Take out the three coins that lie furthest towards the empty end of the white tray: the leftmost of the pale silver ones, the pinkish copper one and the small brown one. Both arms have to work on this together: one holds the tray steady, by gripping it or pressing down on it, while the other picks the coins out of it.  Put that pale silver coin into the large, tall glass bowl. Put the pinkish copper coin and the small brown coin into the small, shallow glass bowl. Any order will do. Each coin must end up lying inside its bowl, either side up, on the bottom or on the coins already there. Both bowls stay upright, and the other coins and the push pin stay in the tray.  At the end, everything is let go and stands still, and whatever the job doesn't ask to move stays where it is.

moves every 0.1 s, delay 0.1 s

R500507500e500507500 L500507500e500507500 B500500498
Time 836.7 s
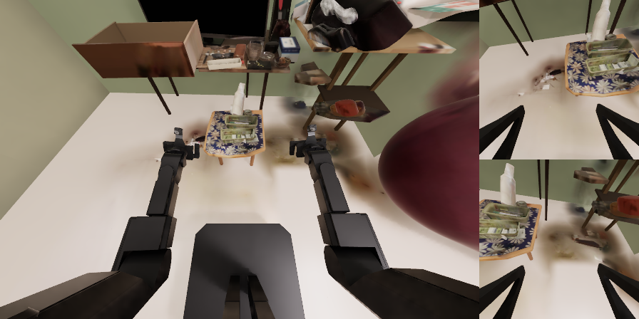C560 R574628350511553584599483497099e578606232 L434631350491553584599516500099e429607232

R499516498e499514498 L500513501e500514501
R499523498e499521498 L500519501e500521501
R499528498e499526499 L500524502e500526501
R500531499e500531499 L500529501e500530501
R500534500e500534500 L500533501e500534501
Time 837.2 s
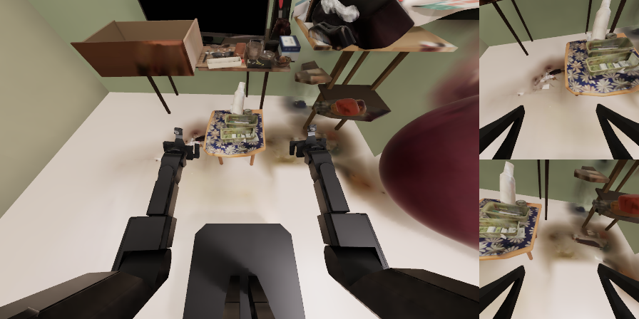C560 R574628350511552584599483497099e578606232 L434631350491553584599516500099e429607232

R500532499e500532500 L500530501e499532501
R500530498e500530500 L499529500e499530501
R499525499e500528500 L500525501e499528501
R499523500e500526500 L499523501e499526501
R499521500e500524500 L500521502e499524501
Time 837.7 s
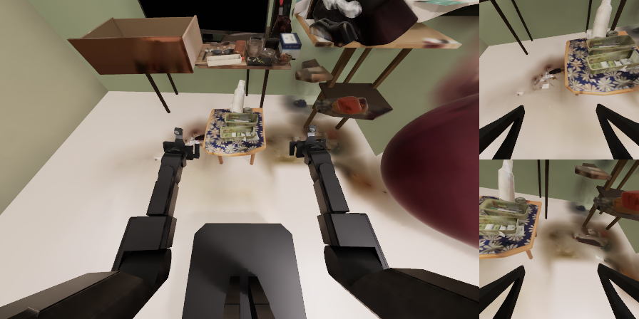C560 R578626349511553584599483498099e582603232 L438628349491553584599516501099e432604231

R499519500e500522500 L500520501e500522501
R499518500e500520500 L501518501e500520501
R499516500e500518500 L501515502e500518501
R499514500e500516500 L500513502e500516501
R499512500e499514500 L500511501e500514501
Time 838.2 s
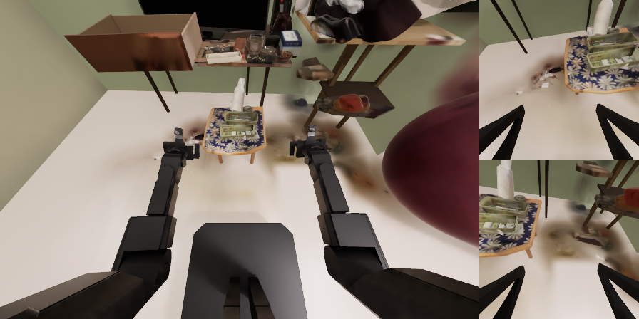C559 R575630351510553584599483499099e580607233 L435632350490554584599516501099e431607232

R499510500e499512500 L500510501e500512501
R499508500e500510500 L500507502e500510501
R499506500e500508500 L500505502e500508501
R499506499e500507500 L500504501e499506501
R500504499e500507500 L500503501e499506501
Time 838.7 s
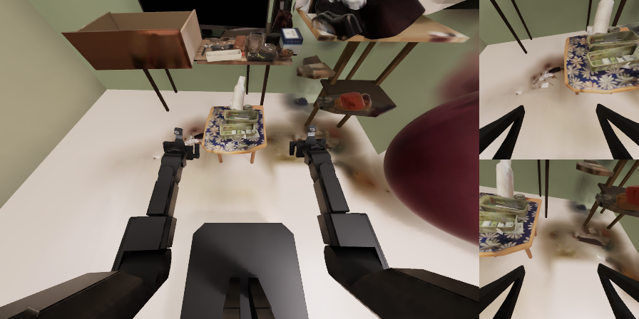C559 R576629351510553584599483499099e581606234 L436631350490553584599516501099e431607232

R500505500e500507500 L500503502e500507501
R500505500e500507500 L500504501e500507501
R499505499e500507500 L499503501e499507501
R499505500e500506499 L500503502e499506501
R499503500e500505500 L500502501e499505501
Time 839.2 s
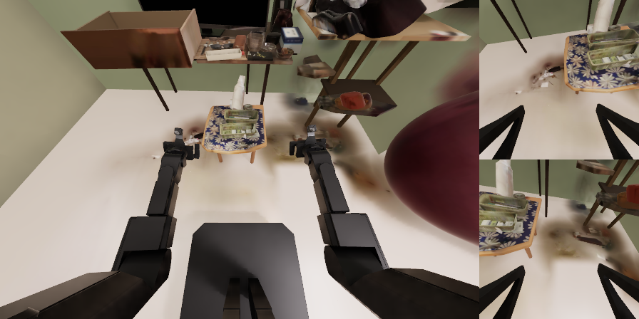C559 R576629351510553584599483499099e581606234 L436631350490553584599516501099e431607232

R500502499e500504500 Le499504501
R500502499e500504499 Le499504501
Re500504500 Le499504501
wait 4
R500492501497501501500 L507499500502502503500
R500482503494502502500 L514497500503504506500
R500454510491502504481 L535493498506509512500
R499431518488503506481 L551489497510513517500
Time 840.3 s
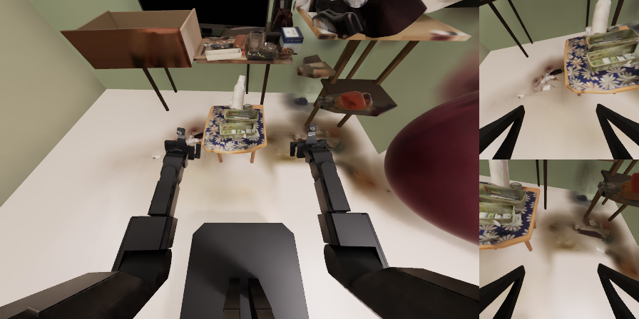C559 R576628349510567573599486499090e582604240 L439629351488547587596528497099e432607233

R502414524489504505474 L568486495511517518492
R502415522487504505484 L572483495512518521492
R502420519486504505475 L571481495513518521491
R503422519485505505484 L571482495513518520495
R516427516484502496478 L571482496513517521493
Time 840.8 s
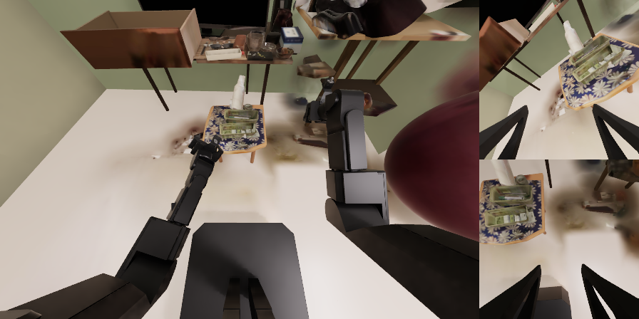C559 R573593358501585553600502494050e589590265 L468622349500526597576563483088e434607234

R522436506476505496486e591310563 L570483497513517521495
R523450500476507497487e551343544 L570483499513518521493
R533459500480510495495e528377526 L567485499512517523495
R538475502490510493500e515428507 L567487498512517523493
R521495502498505496500 L569486498512517522495
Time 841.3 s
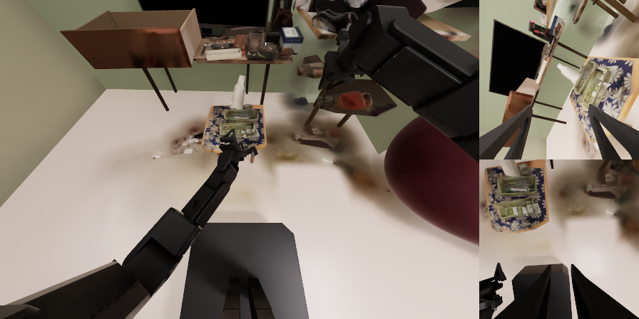C559 R577563363502594533599502489026e619532288 L505611347526504596532594487075e438606245

R504516495496500498500 L564487499511516521494
R502511496e501490500 L559487499510515520500
R502505499e502484500 L541491500508510514500
R507499500500501497500 L527494500505506508500
R508498499 L512502500502503504500
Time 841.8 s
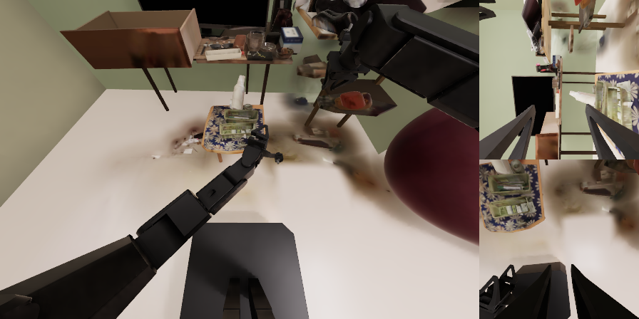C559 R575568362502595530600501491026e620526288 L528605346545500589503600499069e442603258

R507503498 L505502500
R506503498 L502503501
R506503498 L502502501
R506503498 L502502501
R506503498 L502501501
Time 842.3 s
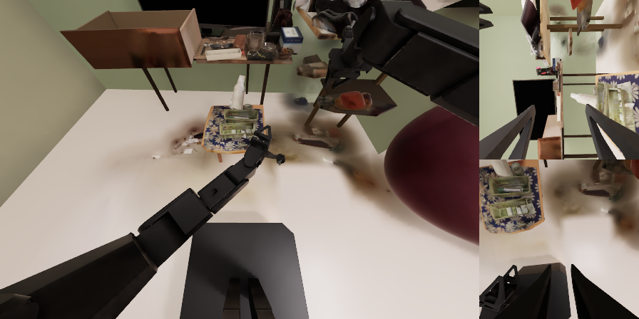C559 R576567362503595530600500490026e620525288 L529605346546500589500600500069e443603259

R504502499 L502501501
R502501499 L502500501
L502500501
L502500501
hold
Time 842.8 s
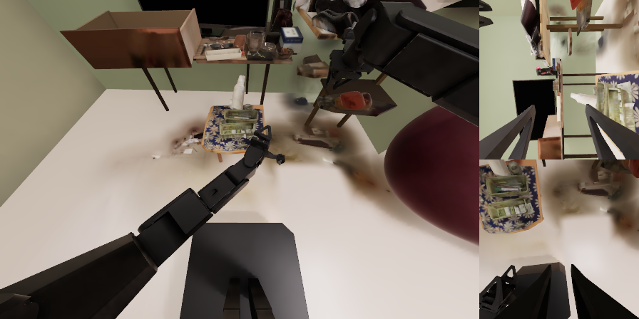C559 R577568362503595530599500490026e621525288 L530605346546500589500600500069e443603259

hold
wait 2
B505501502
B510502503
B515502504
B519503504
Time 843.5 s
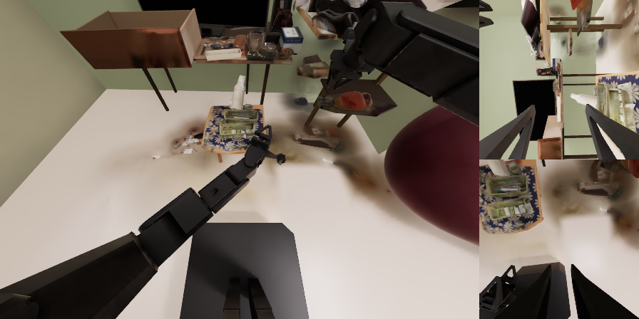C559 R577568362504596529599500489026e621525288 L530605346547500588500600500069e443602260

B520504505
B520504505
B520504505
B520504505
B520504505
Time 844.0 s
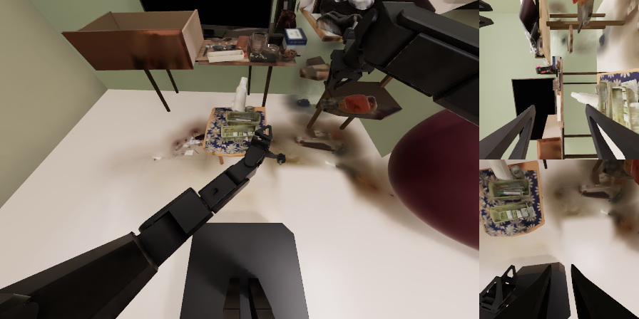C559 R575567363503595529599500490026e619523289 L527604347546500589500600500069e441601261

B520504505
B520504505
B520504505
B520504505
B520504505
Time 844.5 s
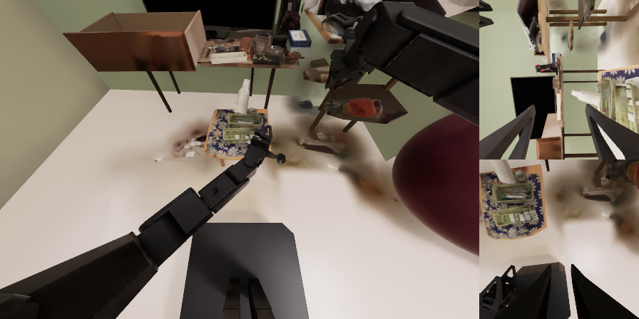C560 R578568360504595529599500489026e622525286 L531606345547500589500600500069e444603258

B520505505
B519505505
B519505505
B520504505
B520504505
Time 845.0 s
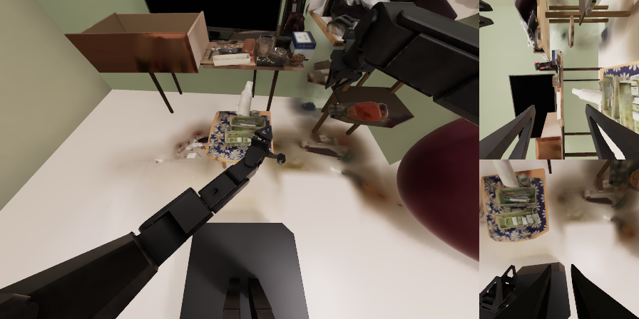C559 R577567364503595529600500490026e621523290 L530604348546500589500600500069e444601261

B520504505
B520504505
B520504505
B520504505
B520504505
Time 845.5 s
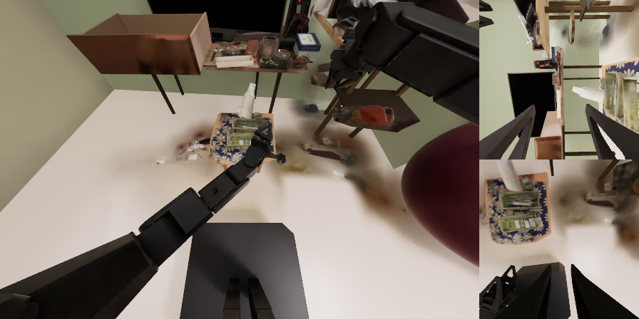C560 R579568359503596529599500490026e623525285 L532605343546500589500600500069e446603257

B520504505
B520504505
B520504505
B520504505
B520504505
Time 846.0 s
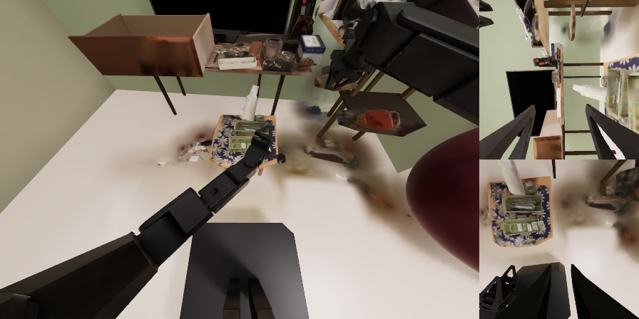C560 R580571365503596529600500490026e624528291 L532608349546500589500600500069e447606262

B520504505
B520504505
B520504505
B519505505
B519505505
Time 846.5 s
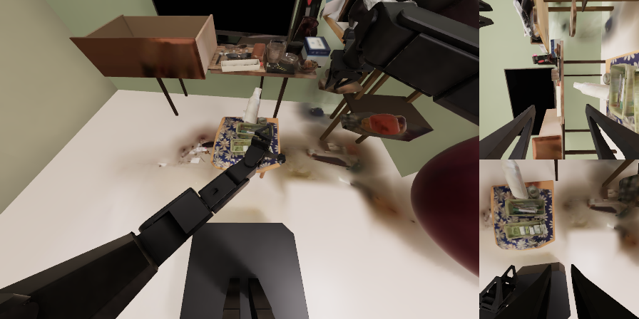C559 R577567362503596529600500491026e621523289 L529604346545500589500600500069e444601259

B519505505
B520504505
B520504505
B520504505
B520504505
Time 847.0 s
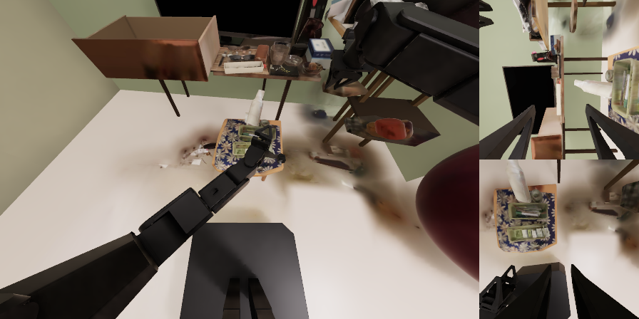C559 R577565363503596529600500491026e622522290 L530603347545500589500600500069e445600260

B520504505
B520504505
B520504506
B520504505
B520504505
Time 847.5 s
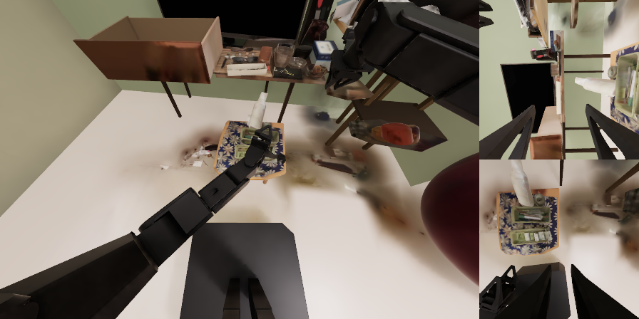C559 R576568363503596529600500491026e620525289 L529605347545500589500600500069e443603259

B520504505
B520504505
B520504505
B520504505
B520504505
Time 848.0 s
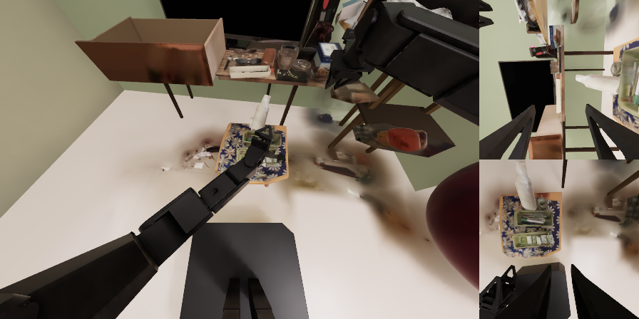C560 R578566364504596529599500490026e621522290 L530603348547500589500600500069e444600262

B520504505
B520504505
B520504505
B520504505
B520504505
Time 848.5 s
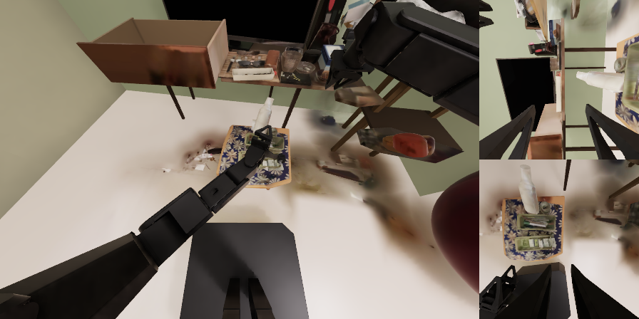C560 R577567360503596529599500490026e620523286 L529604344546500589500600500069e443601258

B520504505
B520504505
B520504505
B520504505
B519504505
